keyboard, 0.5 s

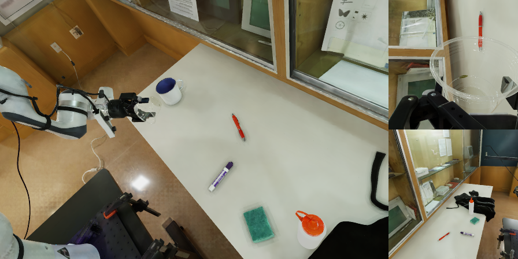R -378 570 560, 98 17 -10, -18 98 -5, 76. Camera 714, -28 78 57, 94 33 0

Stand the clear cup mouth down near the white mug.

> a49 f2 w30 i45 q10 l5
